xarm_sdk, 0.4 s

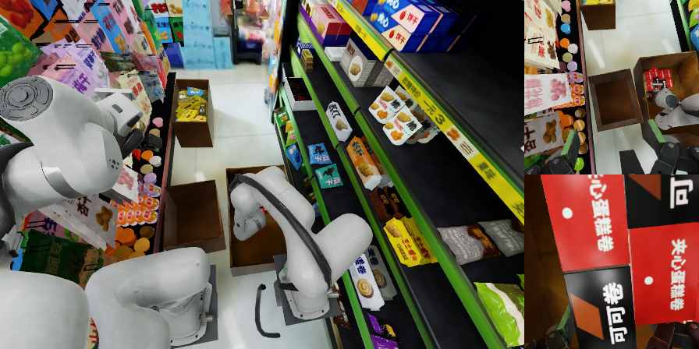R 402 -45 -1054, 11 0 -99, -3 -100 0, 85. L 350 275 -231, 49 -1 -87, -1 -100 0, 88. Camera -98 19 259, 54 -15 -83, -16 -99 7
right.set_servo_cartesian([402.5, -45.0, -1054.2, -179.9, -6.2, -1.9])
right.set_gripper_position(829)
left.set_servo_cartesian([349.6, 275.1, -230.8, 179.7, -29.3, -0.4])
left.set_gripper_position(850)

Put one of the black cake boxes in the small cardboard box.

right.set_servo_cartesian([399.7, -42.7, -1042.4, -180.0, -5.8, -1.8])
right.set_gripper_position(235)
